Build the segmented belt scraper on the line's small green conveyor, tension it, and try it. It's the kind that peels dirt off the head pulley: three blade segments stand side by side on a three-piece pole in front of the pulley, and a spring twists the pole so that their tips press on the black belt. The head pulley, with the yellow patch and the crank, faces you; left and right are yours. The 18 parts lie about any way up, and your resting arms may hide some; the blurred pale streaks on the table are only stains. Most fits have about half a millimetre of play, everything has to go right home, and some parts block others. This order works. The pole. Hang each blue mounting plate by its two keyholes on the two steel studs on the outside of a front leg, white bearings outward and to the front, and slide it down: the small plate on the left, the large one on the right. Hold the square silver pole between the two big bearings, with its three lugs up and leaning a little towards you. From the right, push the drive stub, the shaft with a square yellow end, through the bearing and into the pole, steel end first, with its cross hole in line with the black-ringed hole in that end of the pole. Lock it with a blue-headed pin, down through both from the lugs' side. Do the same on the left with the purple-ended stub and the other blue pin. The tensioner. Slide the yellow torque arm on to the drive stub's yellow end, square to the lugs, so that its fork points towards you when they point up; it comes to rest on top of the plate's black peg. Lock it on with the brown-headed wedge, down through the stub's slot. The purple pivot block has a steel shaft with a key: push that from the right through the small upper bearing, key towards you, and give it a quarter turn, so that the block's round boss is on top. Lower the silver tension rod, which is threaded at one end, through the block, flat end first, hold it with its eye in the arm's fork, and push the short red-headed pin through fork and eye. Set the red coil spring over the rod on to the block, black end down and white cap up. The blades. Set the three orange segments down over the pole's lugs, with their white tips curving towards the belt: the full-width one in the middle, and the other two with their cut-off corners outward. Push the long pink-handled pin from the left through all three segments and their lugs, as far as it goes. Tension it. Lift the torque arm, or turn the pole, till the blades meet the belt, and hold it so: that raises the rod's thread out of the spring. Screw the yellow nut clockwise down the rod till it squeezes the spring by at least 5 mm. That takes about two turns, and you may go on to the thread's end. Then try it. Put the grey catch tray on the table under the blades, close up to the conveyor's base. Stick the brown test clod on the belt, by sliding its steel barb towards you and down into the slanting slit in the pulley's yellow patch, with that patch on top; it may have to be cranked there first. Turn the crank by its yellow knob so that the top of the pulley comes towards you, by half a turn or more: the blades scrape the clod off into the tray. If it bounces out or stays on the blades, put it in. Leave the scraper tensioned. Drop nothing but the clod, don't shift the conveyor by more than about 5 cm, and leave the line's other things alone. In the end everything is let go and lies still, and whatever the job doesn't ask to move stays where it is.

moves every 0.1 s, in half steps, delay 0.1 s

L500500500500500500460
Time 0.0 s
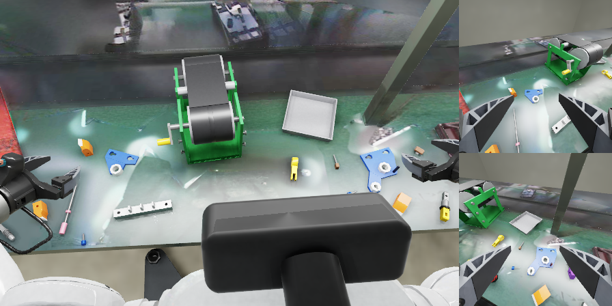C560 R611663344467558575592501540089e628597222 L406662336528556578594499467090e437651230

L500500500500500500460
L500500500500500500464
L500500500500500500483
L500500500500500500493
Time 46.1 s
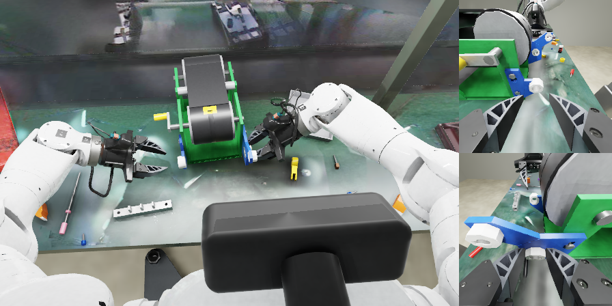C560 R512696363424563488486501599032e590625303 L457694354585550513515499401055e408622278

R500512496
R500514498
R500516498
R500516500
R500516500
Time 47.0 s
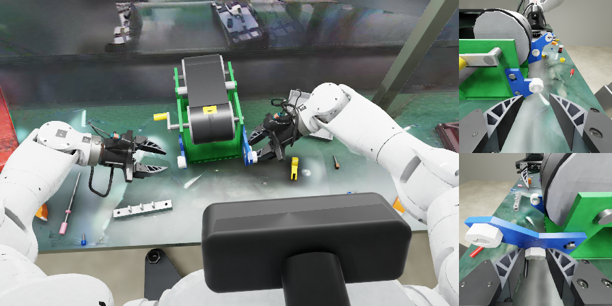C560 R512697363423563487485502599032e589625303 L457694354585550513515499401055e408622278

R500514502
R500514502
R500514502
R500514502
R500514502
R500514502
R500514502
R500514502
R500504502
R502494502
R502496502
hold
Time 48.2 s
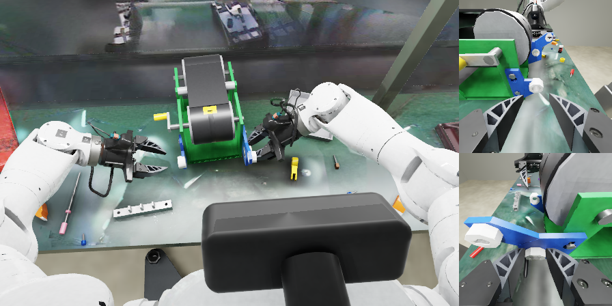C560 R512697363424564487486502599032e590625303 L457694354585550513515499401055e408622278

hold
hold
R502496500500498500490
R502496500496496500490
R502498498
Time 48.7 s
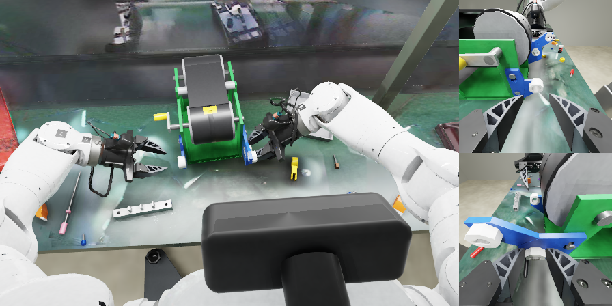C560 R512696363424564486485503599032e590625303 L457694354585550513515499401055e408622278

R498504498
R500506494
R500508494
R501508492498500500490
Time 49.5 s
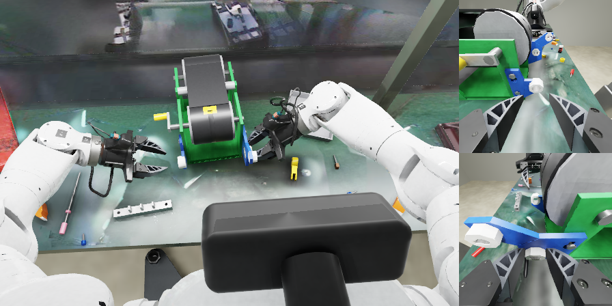C560 R512696363424563485484504599032e588625304 L457694354585550513515499401055e408622278

R500514498
R500512500
R500508500
R500504500
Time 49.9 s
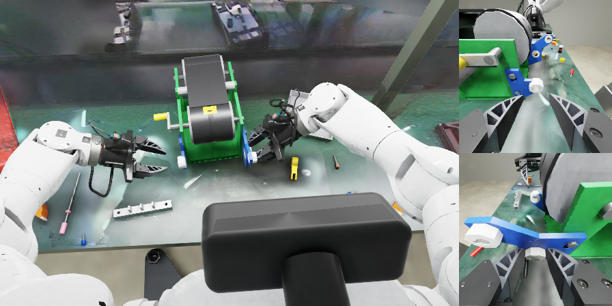C560 R512698363424563485484504599032e587625304 L457694354585550513515499401055e408622278

R500504500
R500504500
R500504500
R500504500
R500504500
R500504500
R500504500
R500504500
R500504500
R500504500
R500504500
R500504500
R500504500500500500524
R500504500500500500524
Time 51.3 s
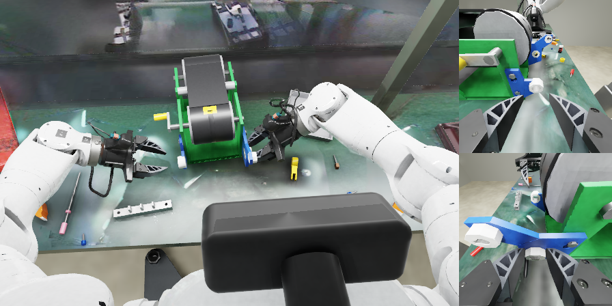C560 R512698363424563485484504599033e587625304 L457694354585550513515499401055e408622278

R500504500500502500521
hold
R502504496
R502502496
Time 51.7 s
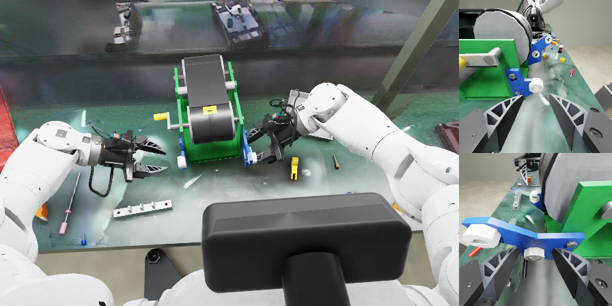C560 R512698363424563485484504599055e587625304 L457694354585550513515499401055e408622278

hold
R512494501
R522486504
R543468509
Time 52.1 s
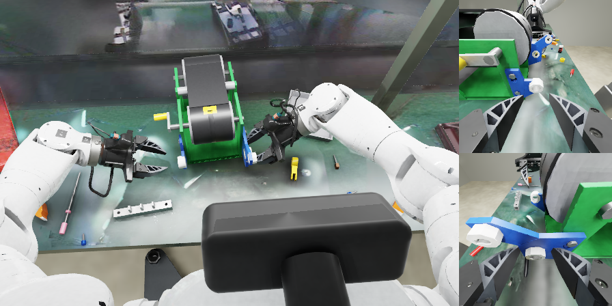C560 R513698363424563485484504599055e588625304 L457694354585550513515499401055e408622278

R555454512
R539470511
R516490505
hold
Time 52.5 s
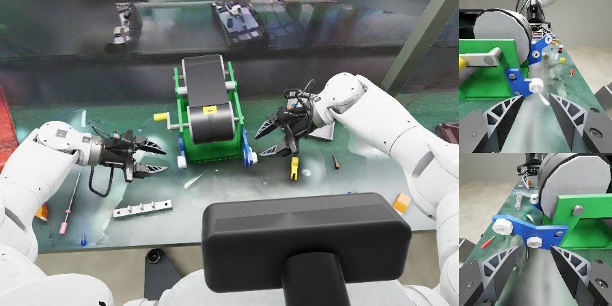C560 R521692365424563486485504599055e593622303 L457694354585550513515499401055e408622278

hold
R504498500e504498498
R511496509502508502500e514496495
R524496522502518504500e529492488
R544496527502528504500e544486481
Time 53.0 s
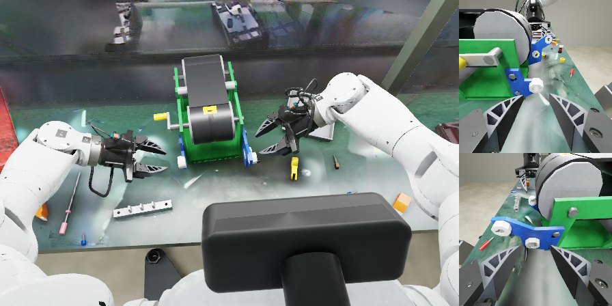C560 R522691366422562489489503599055e595621303 L457694354585550513515499401055e408622278

R558496534502536504500e556480474
R577496536500542506500e563474467
R596500535498550506500e567470459
R620506533494558502500e574464449
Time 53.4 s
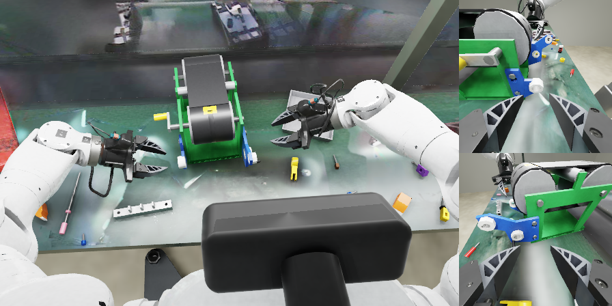C560 R533688375419557512517502599055e606617297 L457694354585550513515499401055e408622278

R641512523492564499500e575458442
R664520510488570499500e573454435
R685534488482574497500e568450429
R701542465479578492500e562446423
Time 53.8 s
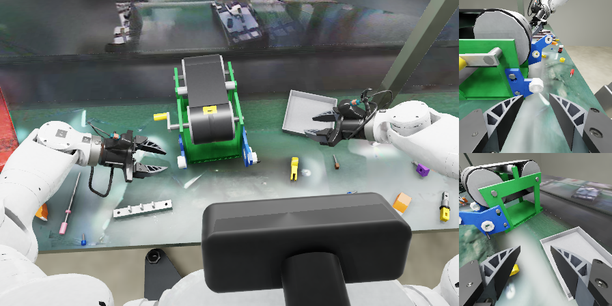C560 R563691380433558546561509578055e620609285 L457694354585550513515499401055e408622278

R709548438475580490500e554444418
R712550406471578488500e547444415
R706552377469576488500e536446417
R690548354467574487500e528448418
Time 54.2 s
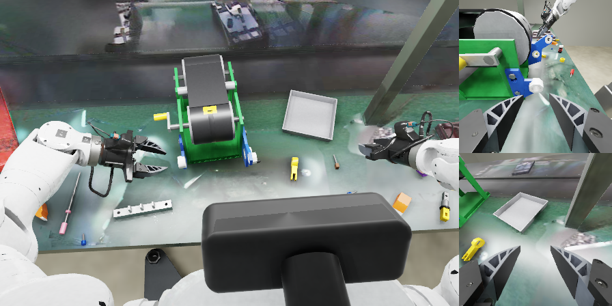C560 R605700367470571564595514529055e630598270 L457694354585550513515499401055e408622278

R667546334465570487500e520452423
R637536330467562489500e513456431
R606526342471552492500e507462440
R579520360474542494500e504470450
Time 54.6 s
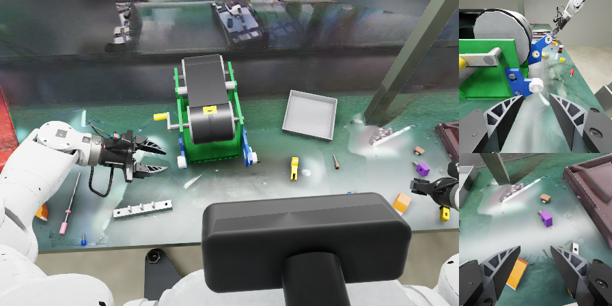C560 R637708335505586551598507479055e634589255 L457694354585550513515499401055e408622278

R552512392480530496500e501480462
R529506434488518497500e500488478
R510502475494508498500e501494492
R502500494
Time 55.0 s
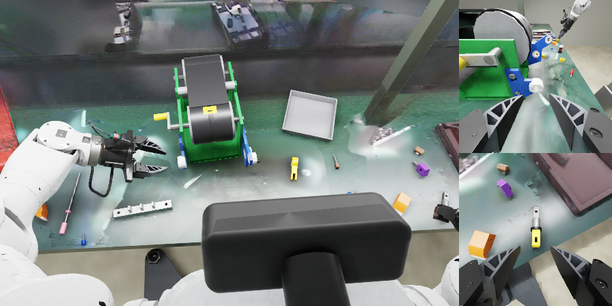C560 R647710317516591539592500460055e634585249 L457694354585550513515499401055e408622278

hold
hold
hold
R509508515500500500484
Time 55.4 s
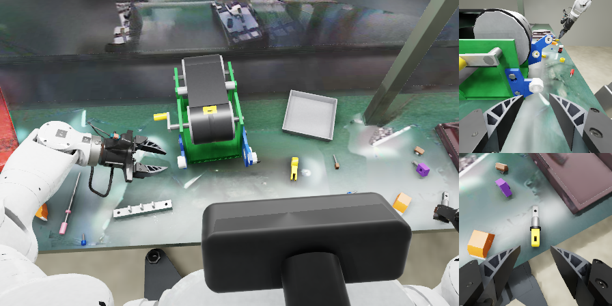C560 R647710317517591538592500460055e634585249 L457694354585550513515499401055e408622278

R514516529500502500484
R512516533502502500491
R508514527
R508514521
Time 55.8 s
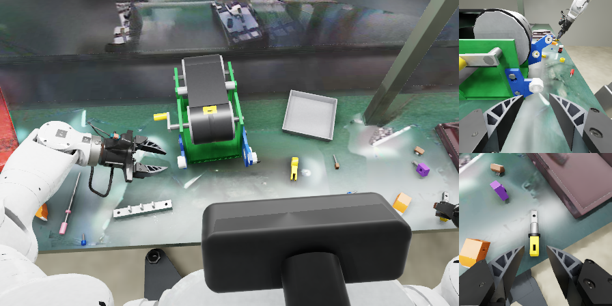C560 R649713321517591538591500459041e634588253 L457694354585550513515499401055e408622278

R505516516
R503514510
R502512504
R502514502
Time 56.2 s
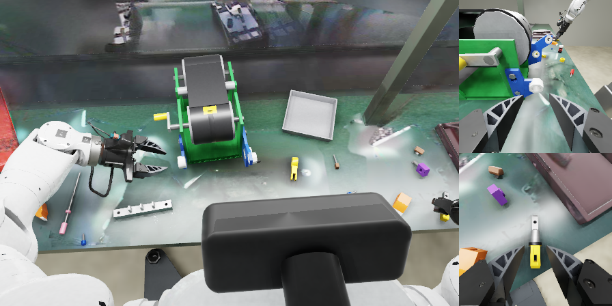C560 R650715324517591539591500459041e634590256 L457694354585550513515499401055e408622278

R502514502
R502514502
R502514502
R500510500
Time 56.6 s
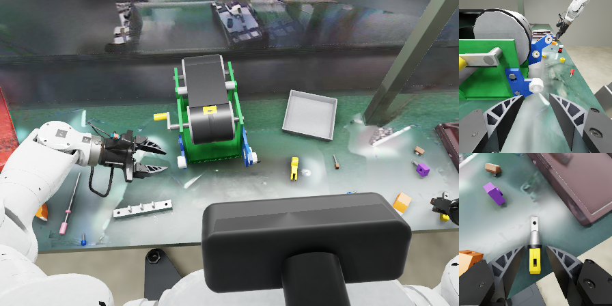C560 R651717325517591539591500459041e634591258 L457694354585550513515499401055e408622278

R498506498
R500502498
hold
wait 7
R500502500500500500460
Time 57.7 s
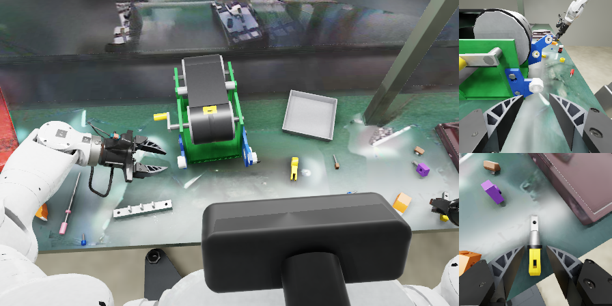C560 R651718325517591538591500459041e634592259 L457694354585550513515499401055e408622278

R500500500500500500460
R500500498500500500474
R500500498500500500485
R500500498500500500485
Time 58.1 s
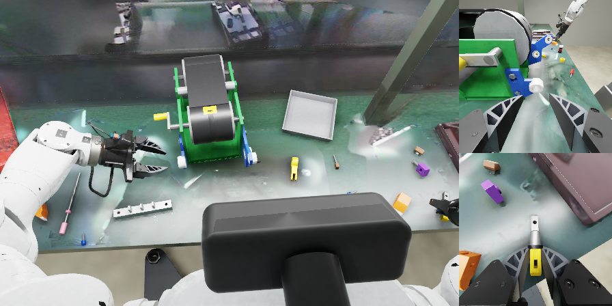C560 R651718325517591538591500459016e634592258 L457694354585550513515499401055e408622278

R500500498500500500485
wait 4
R500460500
R500420500
R505432514
R503472514
R500496506
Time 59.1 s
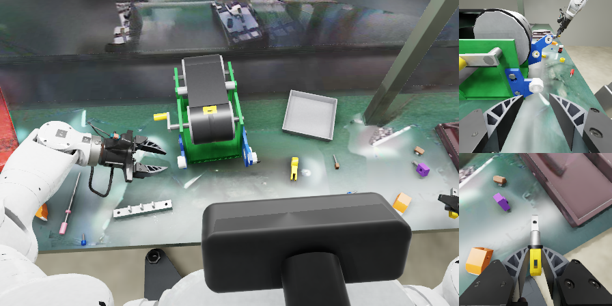C560 R651709324517591538591500459016e634587252 L457694354585550513515499401055e408622278

R502496506
R502496506
R502496506
R502496506
R502496506
R502496506
R502498504
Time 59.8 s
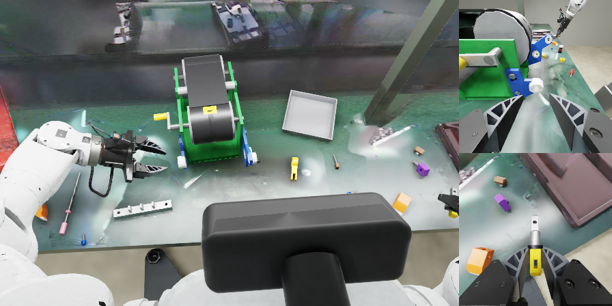C560 R651708325517591538591500459016e634587252 L457694354585550513515499401055e408622278

hold
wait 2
R498500504500498500490e500500502
R489500515502492498490e500504506
R476502528504484498490e499506512
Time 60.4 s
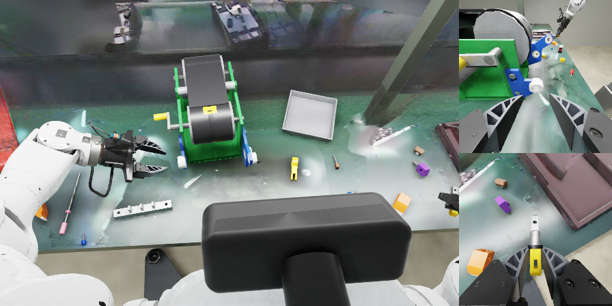C560 R651708326517591539592500460016e634587252 L457694354585550513515499401055e408622278

R461502543506476496490e499510518
R450502554506468494490e498514524
R433502563508462495490e496518528
R420500570510456495490e496520532
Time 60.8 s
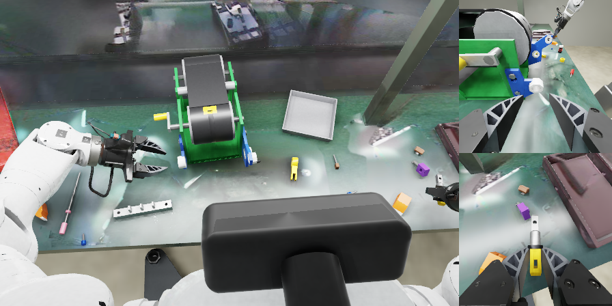C560 R643708335513588546598497478016e634589256 L457694354585550513515499401055e408622278

R406500575512450495490e493522536
R394496578513446493490e491522539
R384496575515442493490e489524543
R372494570515440493490e487526545
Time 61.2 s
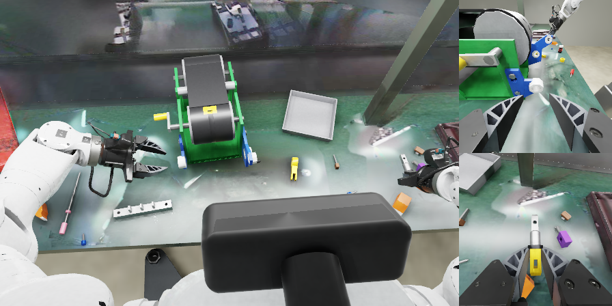C560 R625707351499583556599491515016e633594263 L457694354585550513515499401055e408622278

R365494562515438491490e485526545
R357490557517436489490e482526547
R352492547517436489490e480526547
R349488539517436491490e478526546
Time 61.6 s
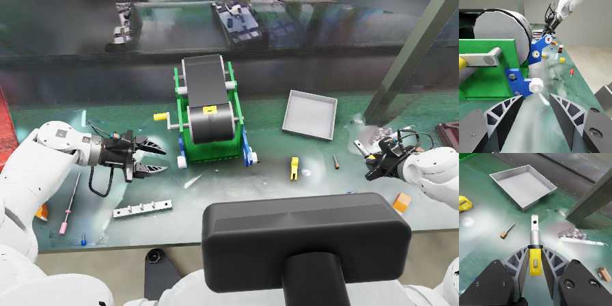C560 R598705363479577560581479555016e630599272 L457694354585550513515499401055e408622278

R351486529517436491490e477526544
R360488519519438489490e475524542
R367488514519442487490e473524540
R375490505517446487490e473522538
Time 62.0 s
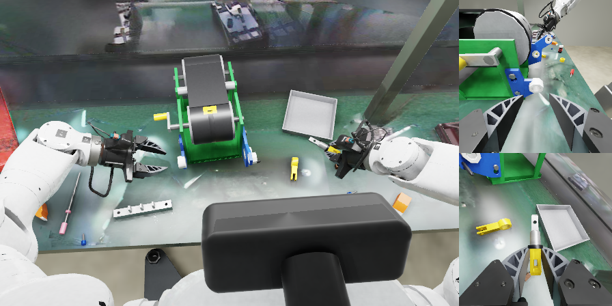C560 R570702369459573555546464581016e625603280 L457694354585550513515499401055e408622278

R384490501517448487490e473520536
R396492494515452489490e473518532
R408490497515458489490e476516528
R422490496515464489490e478514524
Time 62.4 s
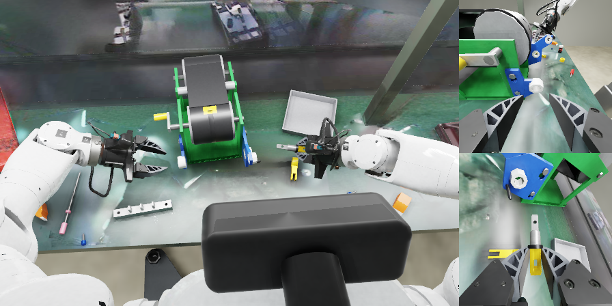C560 R548701369448571547511451586016e620607287 L457694354585550513515499401055e408622278

R434492495513470491490e480512521
R446494494508476495490e485508517
R460496495506484496490e487506513
R478498498504490496490e491504507
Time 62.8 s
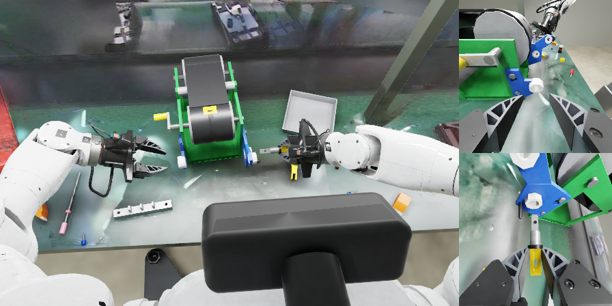C560 R536700368443571542491444582016e616609291 L457694354585550513515499401055e408622278

R488498499e496502504
R494498500
hold
hold
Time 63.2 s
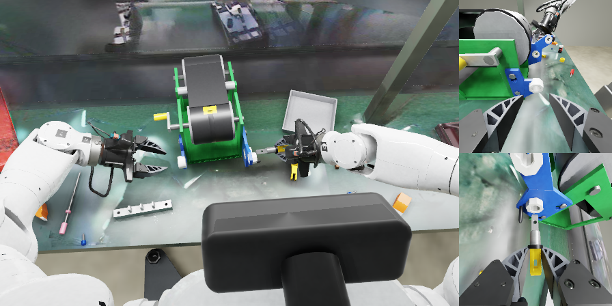C560 R534699368443571541488443581016e616610292 L457694354585550513515499401055e408622278

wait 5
L500502498502502502500e498498500
L505506492505510508500e498494502
L509510487511522517500e495486508
L511512483516532525500e495480514
L508514479520542532500e493474515
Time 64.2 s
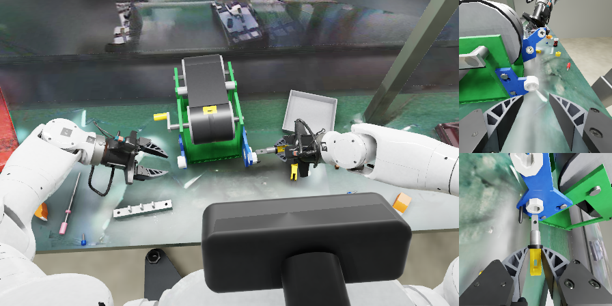C560 R534699368443571541488443581016e616610292 L458696352582557506504505400055e408620279

L502516474523550534500e493470517
L494516473525556536500e492464519
L484516471527560538500e491460517
L476512472527562538500e489458515
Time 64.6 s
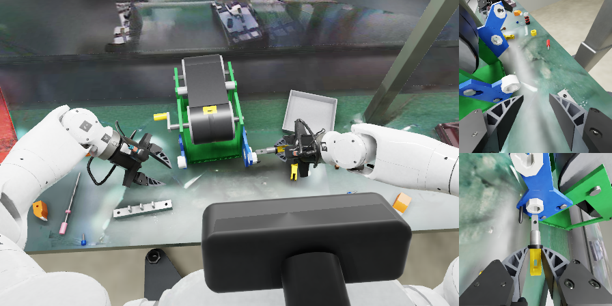C560 R534699368443571541488443581016e616610292 L457701345563577490465517408055e407614282

L466510473525564536500e489458513
L460506475523566534500e491458513
L456502479520564532500e491458511
L455498481516558529500e491460507
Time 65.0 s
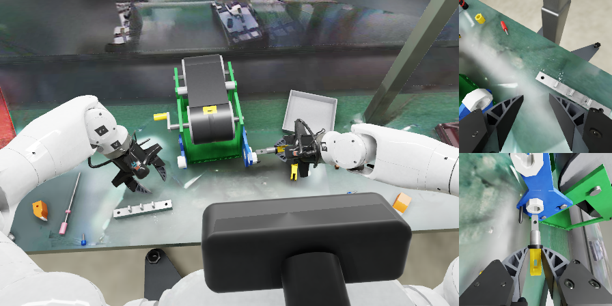C560 R534699368443571541488443581016e616610292 L449704339534592482423516438055e405606285

L457494483514552525500e492464503
L461492485510546521500e492468501
L465492487509538517500e494474502
L475494492505528512500e496480502
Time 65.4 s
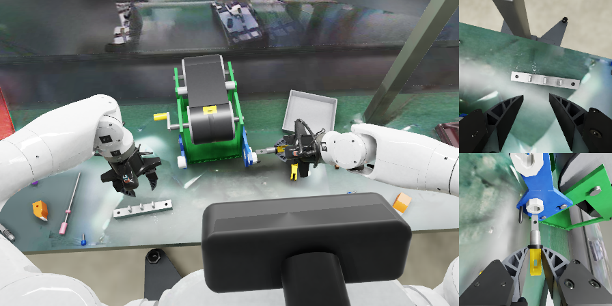C560 R534699368443571541488443581016e616610292 L440704335510598482404505471055e403600286

L486496495501516508500e498488502
L496498500502506504500e500496502
hold
hold
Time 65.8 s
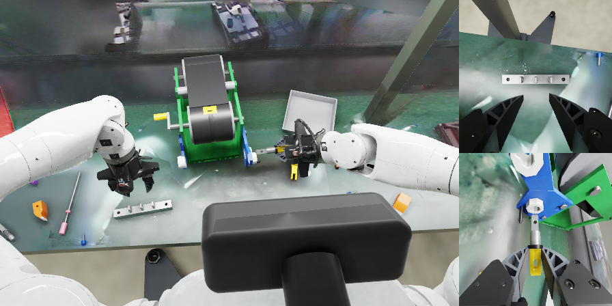C560 R534699368443571541488443581016e616610292 L438703334504599483402500481055e403598286

hold
hold
L501506492500500500465
L503512484500500500465
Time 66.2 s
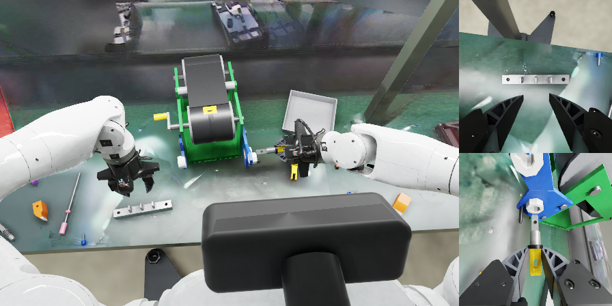C560 R534699368443571541488443581016e616610292 L438703334503599484402500481049e403598286

L506514478500500498478
L506514480500500498495
L505512482
L505512484
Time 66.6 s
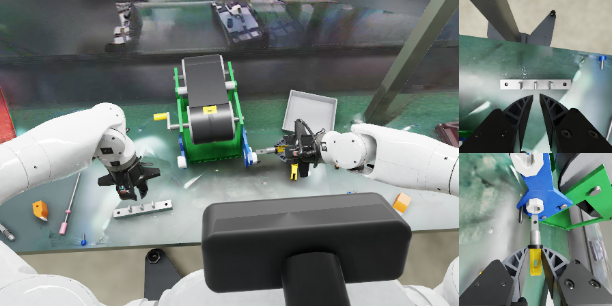C560 R534699368443571541488443581016e616610292 L438706331504599484402500481021e402598284

L505512488
L503512490
L503512492
L505512492
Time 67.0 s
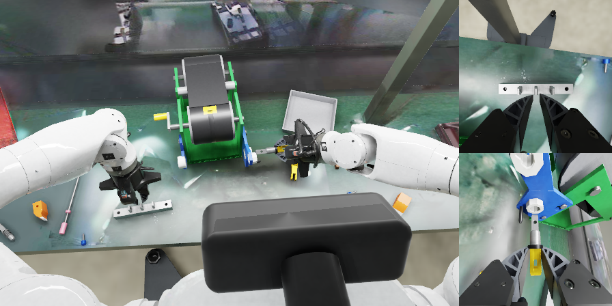C560 R534699368443571541488443581016e616610292 L439708329504599484402500481021e402599284

L505512492
L505510492e504496506
L503510492e504494506
L502504498
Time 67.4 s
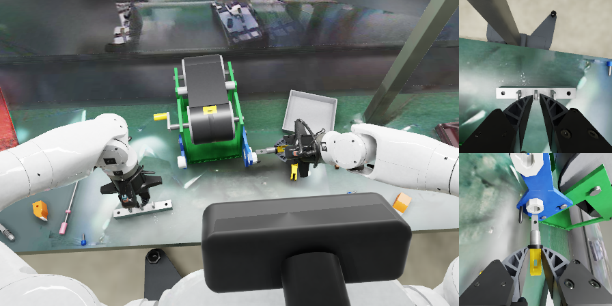C560 R534699368443571541488443581016e616610292 L439710328504599484402500480021e402599284

L504504500
L504508500
L502510498
L500512496
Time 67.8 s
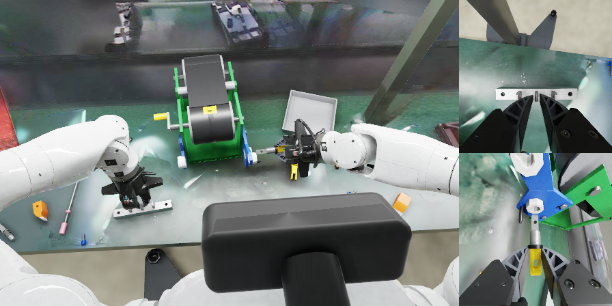C560 R534699368443571541488443581016e616610292 L439711328504599484402501481021e402599284

L502512498
L502512498
L502510498
L502506498
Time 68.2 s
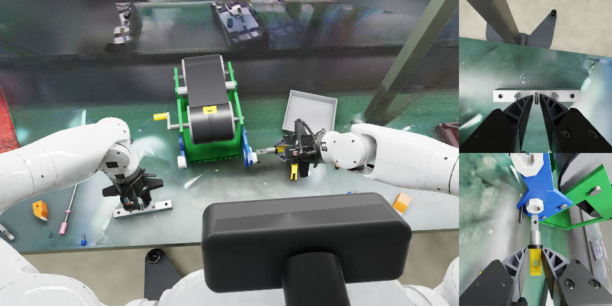C560 R534699368443571541488443581016e616610292 L439713327504599484402501481021e402600285

hold
hold
hold
L500500500500500500479
L500500500500500500479
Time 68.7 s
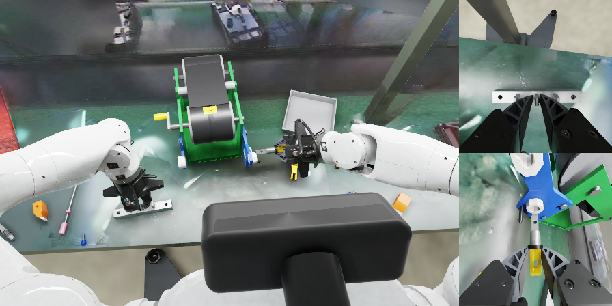C560 R534699368443571541488443581016e616610292 L439713327504599484402501481015e403600285

L500500500500500500491
L500500500500500500495
L500500500500500500495
L500500500500500500495
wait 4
L500488500
L500476500
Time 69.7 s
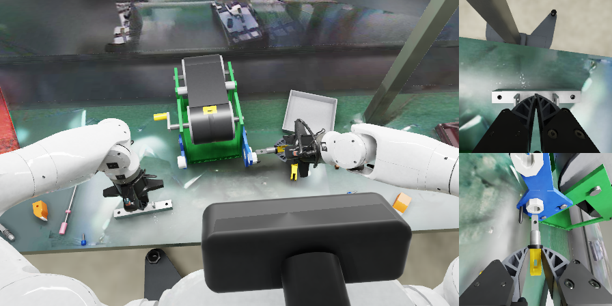C560 R534699368443571541488443581016e616610292 L439713327504599484402501481006e403600285

L500468502
L500474504
L500474504
L500470502
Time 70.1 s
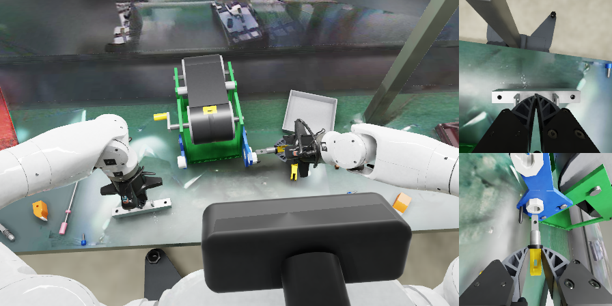C560 R534699368443571541488443581016e616610292 L439709327504599483402500481006e401598283

L500466504
L502474506
L502486504
L500494502
